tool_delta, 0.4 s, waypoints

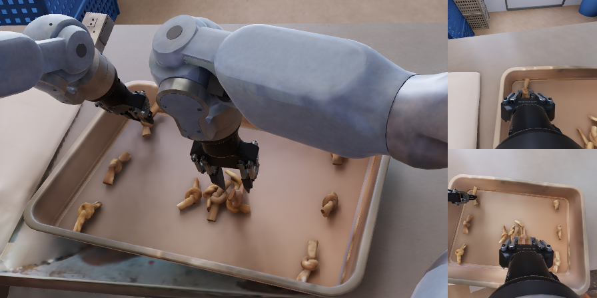R -51 645 597, 6 97 25, 97 0 -26, 37. L -218 679 812, 20 86 46, 92 -1 -38, 22. Camera 705, -7 69 72, 99 11 0

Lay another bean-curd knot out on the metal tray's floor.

R501502501500500500501 L501498500501500501497
